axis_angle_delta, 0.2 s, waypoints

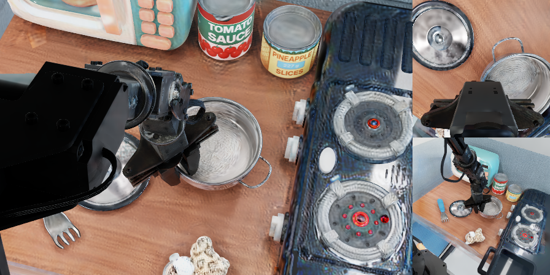R 291 7 53, 12 -6 -99, 78 -61 13, 9. Camera 5 -116 660, 47 15 -87, 31 -95 0

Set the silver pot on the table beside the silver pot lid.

position: -0.4 -0.2 -1.7; rotation: -0.07 0.92 -0.39 2.2; gripper: 0.0
